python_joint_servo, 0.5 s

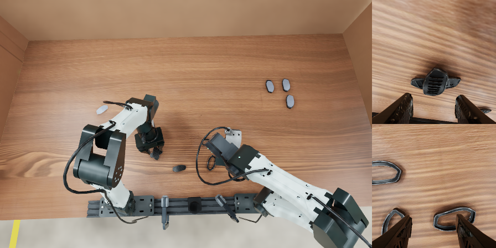R joints 47 70 37 -46 16 51, 181 -132 61, 32 -5 -95, -12 -99 1, 46. L joints -16 107 60 -63 13 -29, 208 154 35, -37 -10 -92, 28 -96 -1, 36. Camera 19 0 903, 32 3 -95, -2 -100 -4
right.servo_j([0.813, 1.230, 0.642, -0.808, 0.282, 0.887])
right.gripper.move(0.046)
left.servo_j([-0.286, 1.861, 1.046, -1.104, 0.228, -0.512])
left.gripper.move(0.036)

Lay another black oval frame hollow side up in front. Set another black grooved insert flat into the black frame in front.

right.servo_j([1.099, 1.494, 0.767, -0.828, 0.175, 1.261])
right.gripper.move(0.045)
